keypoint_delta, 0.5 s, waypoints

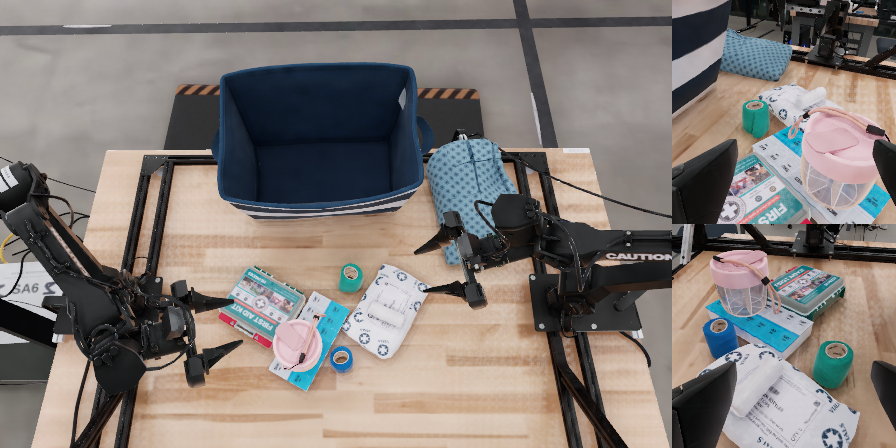R 157 844 305, -91 40 -14, -16 -2 99, 71. L -195 832 205, 93 23 30, 32 -7 -95, 72. Camera 1015, -1 90 43, 100 1 0

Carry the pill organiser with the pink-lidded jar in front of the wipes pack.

R464490507530539498512528467 L514499466488523540479525505
